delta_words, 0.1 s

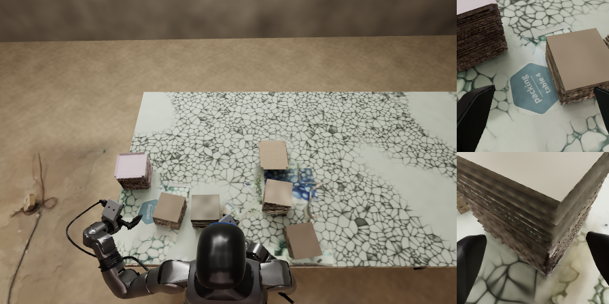R -46 1046 335, -63 41 66, 75 10 65, 82. L -351 956 348, 40 58 71, 88 -5 -46, 82. Camera 1107, 0 85 53, 100 0 0

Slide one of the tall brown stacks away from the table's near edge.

R left 3 down 16 away 2 tipnear 1 tipright 1
